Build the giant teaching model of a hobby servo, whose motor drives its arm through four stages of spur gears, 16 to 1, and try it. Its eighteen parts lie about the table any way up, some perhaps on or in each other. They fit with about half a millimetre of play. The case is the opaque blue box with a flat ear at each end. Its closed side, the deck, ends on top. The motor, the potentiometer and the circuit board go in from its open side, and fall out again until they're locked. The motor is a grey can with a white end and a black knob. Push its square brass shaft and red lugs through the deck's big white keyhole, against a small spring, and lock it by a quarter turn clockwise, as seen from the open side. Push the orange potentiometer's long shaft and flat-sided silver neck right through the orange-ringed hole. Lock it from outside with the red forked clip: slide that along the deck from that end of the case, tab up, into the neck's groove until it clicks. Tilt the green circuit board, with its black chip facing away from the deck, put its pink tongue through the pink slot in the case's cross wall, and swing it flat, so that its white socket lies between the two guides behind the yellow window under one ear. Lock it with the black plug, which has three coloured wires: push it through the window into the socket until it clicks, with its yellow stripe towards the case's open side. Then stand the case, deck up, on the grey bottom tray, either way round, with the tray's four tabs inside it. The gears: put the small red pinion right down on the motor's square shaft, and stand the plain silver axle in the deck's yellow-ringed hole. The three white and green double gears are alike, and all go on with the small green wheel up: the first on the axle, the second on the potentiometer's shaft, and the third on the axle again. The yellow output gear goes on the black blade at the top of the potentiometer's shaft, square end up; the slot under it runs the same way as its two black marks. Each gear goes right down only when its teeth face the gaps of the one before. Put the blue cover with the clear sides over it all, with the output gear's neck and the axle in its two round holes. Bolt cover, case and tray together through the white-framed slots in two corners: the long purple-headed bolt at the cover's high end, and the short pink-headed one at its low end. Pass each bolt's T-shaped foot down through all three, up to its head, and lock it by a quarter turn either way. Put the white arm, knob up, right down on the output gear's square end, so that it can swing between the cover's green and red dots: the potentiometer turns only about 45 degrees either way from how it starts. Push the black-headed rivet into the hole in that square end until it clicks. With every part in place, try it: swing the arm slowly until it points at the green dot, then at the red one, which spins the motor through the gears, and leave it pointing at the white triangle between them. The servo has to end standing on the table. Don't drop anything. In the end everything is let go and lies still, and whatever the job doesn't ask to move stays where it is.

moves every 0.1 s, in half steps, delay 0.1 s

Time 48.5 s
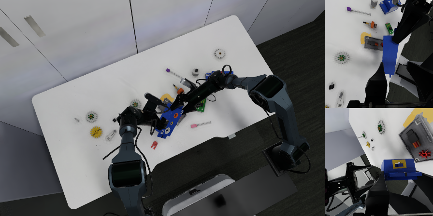C575 R519771324429556458562579501070 L502763313550585516577465447061

R494494508527472528490
R496494509517482519490
R497494507510490511490
R499494506505498504490
R499496506
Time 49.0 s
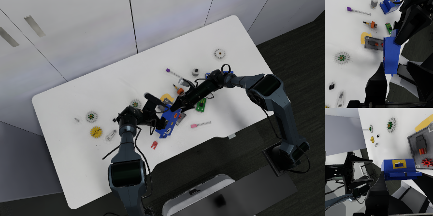C575 R519771324428553455552584516070 L502763313550585516577465447061

R499496506
R499496506
R499496506
R499496506
R500496504
R498496504
hold
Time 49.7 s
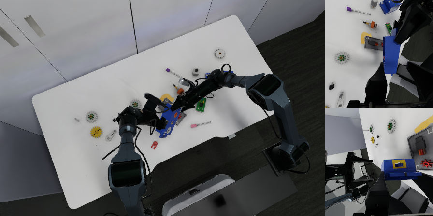C575 R519771325428553456551584517070 L502763313550585516577465447061

hold
hold
hold
L510514502
L519526502499502497500
L521532503
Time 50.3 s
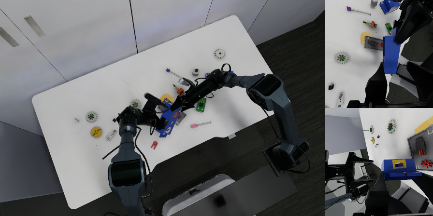C575 R519771325428553456551584517070 L503765313551585515577464447061

L520528505
L516522508
L514520507
L513520506
L513520506
